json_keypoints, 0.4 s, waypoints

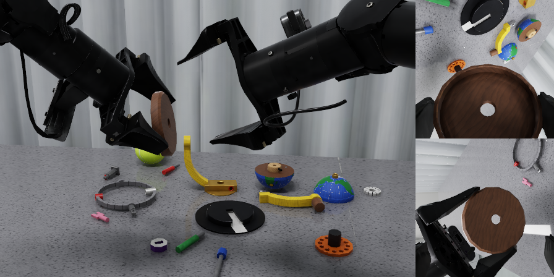R 290 -4 240, 41 81 -43, -10 -42 -90, 100. L 315 64 201, 43 -61 -66, 88 11 46, 87. Camera -311 -83 391, 94 12 -32, 13 -99 0
{"right": {"points": [241.5, -101.2, 291.1, 296.2, 21.3, 294.0, 284.2, -29.4, 186.1]}, "left": {"points": [263.3, 137.3, 280.3, 361.5, 69.8, 225.1, 267.7, 57.6, 176.1]}}

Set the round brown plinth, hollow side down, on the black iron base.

{"right": {"points": [241.7, -101.2, 291.3, 296.2, 21.3, 294.0, 284.2, -29.5, 186.2]}, "left": {"points": [257.1, 125.8, 285.9, 337.3, 46.8, 232.6, 277.3, 30.7, 208.1]}}
